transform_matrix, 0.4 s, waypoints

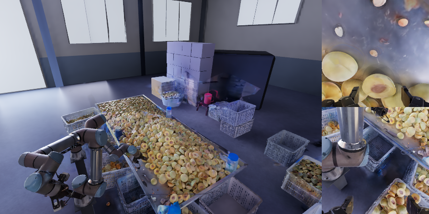R -8 -600 786, 45 19 -87, 65 -74 17, 87. L 616 -156 444, 48 30 -82, -52 85 0, 72. Camera 106 -1429 1685, 45 79 -41, 87 -50 0
right matrix: 0.616 0.647 0.449 -0.008 0.642 -0.743 0.190 -0.600 0.456 0.171 -0.873 0.786; gripper: 0.087
left matrix: -0.702 -0.522 0.484 0.616 -0.431 0.853 0.295 -0.156 -0.567 -0.001 -0.824 0.444; gripper: 0.072

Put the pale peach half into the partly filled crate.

right gripper: 0.088
left matrix: -0.682 -0.560 0.471 0.622 -0.460 0.829 0.318 -0.153 -0.568 0.000 -0.823 0.439; gripper: 0.080
